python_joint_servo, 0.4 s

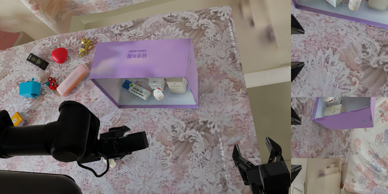R joints 21 -87 59 -129 -42 -31 -45, 252 -270 170, 85 23 -47, 26 -96 0, 69. L joints -42 41 -81 -126 65 82 36, 268 106 72, 30 -9 -95, -94 -22 -27, 50. Camera 155 -198 890, 29 28 -91, 8 -96 -27
right.servo_j([0.370, -1.527, 1.022, -2.244, -0.740, -0.544, -0.778])
right.gripper.move(0.069)
left.servo_j([-0.727, 0.712, -1.419, -2.202, 1.142, 1.437, 0.626])
left.gripper.move(0.050)

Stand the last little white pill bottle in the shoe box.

right.gripper.move(0.070)
left.servo_j([-0.912, 0.672, -1.619, -2.219, 1.110, 1.498, 0.483])
